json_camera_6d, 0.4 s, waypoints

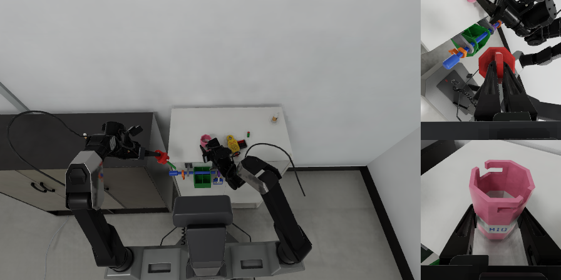R -20 20 1062, -48 -58 66, 87 -42 26, 48. L -209 58 900, 84 14 52, 53 -3 -85, 6. Camera 958, 1 -52 -86
{"right": {"position": [-0.020, 0.020, 1.062], "rotation": [-0.128, -0.696, -0.707, 0.868, -0.424, 0.259], "gripper": 0.048}, "left": {"position": [-0.209, 0.058, 0.900], "rotation": [0.103, -0.990, 0.099, 0.532, -0.029, -0.846], "gripper": 0.006}}

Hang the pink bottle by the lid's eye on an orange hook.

{"right": {"position": [-0.018, 0.012, 1.043], "rotation": [-0.132, -0.698, -0.703, 0.868, -0.425, 0.259], "gripper": 0.003}, "left": {"position": [-0.209, 0.058, 0.900], "rotation": [0.103, -0.990, 0.100, 0.532, -0.030, -0.846], "gripper": 0.000}}
